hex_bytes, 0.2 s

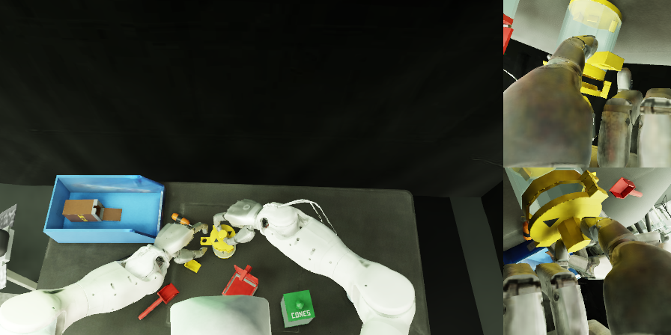R -70 1190 408, -45 86 -22, 47 2 -88, 21, tips -50 -80 194, -48 -110 194, -28 -80 96, -7 -84 89, 10 -90 78. L -134 1244 407, 56 80 21, 0 -25 97, 38, tips -46 71 196, -44 118 196, -26 77 97, -6 78 93, 13 85 83. Camera 1311, 1 88 47, 100 -1 0

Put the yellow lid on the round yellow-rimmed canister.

814801820800800800E9B8008008008008008008008008008008008008008008008008008008008008009B6800800800800800800800800800800800800800800800
